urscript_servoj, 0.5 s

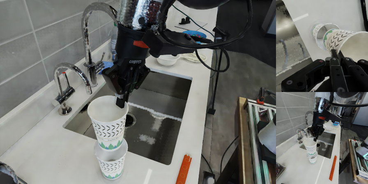R joints -23 -8 48 -134 26 138 28, 468 269 248, 8 26 -96, 34 90 27, 5. Camera 321 558 526, 28 -74 -61, -92 -39 5
servoj([-0.3929, -0.1377, 0.8455, -2.3474, 0.4523, 2.4142, 0.4811])
rq_move(240)

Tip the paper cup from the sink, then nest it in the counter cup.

servoj([-0.3986, -0.0445, 0.8706, -2.3864, 0.3955, 2.5417, 0.5053])
rq_move(255)
